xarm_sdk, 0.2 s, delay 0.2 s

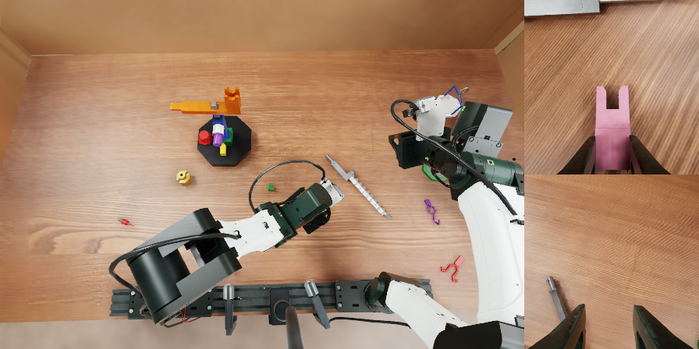R 342 -286 197, 64 16 -75, 24 -97 -1, 30. L 233 -126 23, 36 -54 -76, -83 -55 -1, 21. Camera 61 25 785, 32 0 -95, -2 -100 -1
right.set_servo_cartesian([342.2, -285.8, 197.4, -179.5, -41.7, 13.5])
right.set_gripper_position(269)
left.set_servo_cartesian([232.7, -126.2, 22.6, -179.6, -40.6, -56.9])
left.set_gripper_position(186)

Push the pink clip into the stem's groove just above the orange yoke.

right.set_servo_cartesian([342.1, -285.8, 197.3, -179.5, -41.6, 13.6])
right.set_gripper_position(272)
left.set_servo_cartesian([267.9, -48.7, 108.3, -179.8, -44.1, -39.2])
left.set_gripper_position(85)
